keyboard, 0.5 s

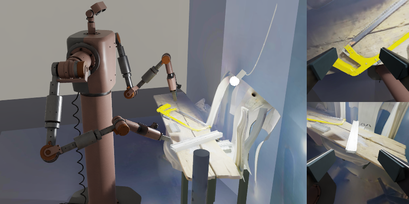R 46 761 1556, 74 50 45, 58 -13 -80, 78. L 152 758 2178, 22 98 0, -10 2 -100, 78. Camera 876, 0 34 94, 100 0 0

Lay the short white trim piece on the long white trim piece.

R> d16 f5 w62 k3 q13 j3 L> x1
